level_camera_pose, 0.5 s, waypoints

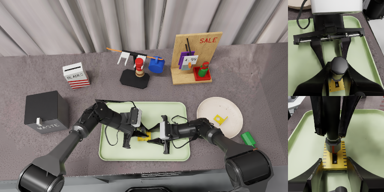R 9 829 237, -90 44 -2, -1 1 100, 37. L -16 777 235, 71 69 -11, -15 0 -99, 16. Camera 848, -2 89 46, 100 2 0
R502707309410544498499501600037 L496694309571569489485500401016

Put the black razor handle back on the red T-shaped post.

R502707309410544498498501600027 L496698309571570489485500401002
